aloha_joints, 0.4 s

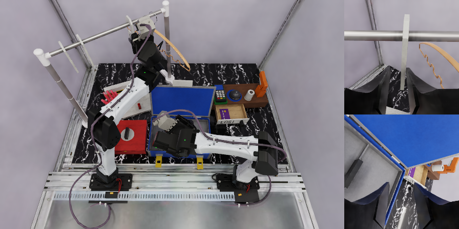R joints 76 91 75 -57 62 16, 208 -55 206, 90 -8 -43, 31 -59 75, 38. L joints -35 110 108 28 -69 26, 483 172 443, 79 59 17, 60 -80 -1, 24. Camera -171 12 947, 50 0 -86, 0 -100 0
[-0.611, 1.928, 1.891, 0.492, -1.208, 0.447, 0.28, 1.331, 1.585, 1.303, -0.995, 1.084, 0.273, 0.45]

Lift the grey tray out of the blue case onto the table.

[-0.676, 1.724, 1.671, 0.249, -1.208, 0.259, 0.28, 1.252, 1.656, 1.417, -1.134, 0.855, 0.615, 0.45]
